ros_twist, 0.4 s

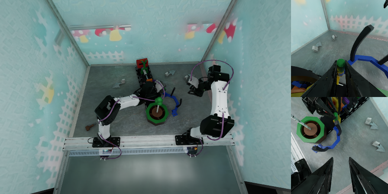R 283 -300 236, 29 40 -87, 87 -49 6, 37. L 351 -136 151, 44 -83 -35, -89 -46 -3, 18. Camera -148 6 953, 48 0 -88, -2 -100 -1

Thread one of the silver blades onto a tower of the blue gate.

right_twist: {linear: {x: 0.146, y: -0.001, z: -0.035}, angular: {x: -0.13, y: -0.04, z: -0.19}}
right_gripper: {position: 0.045}
left_twist: {linear: {x: 0.000, y: 0.002, z: -0.002}, angular: {x: 0.01, y: 0.00, z: 0.00}}
left_gripper: {position: 0.043}
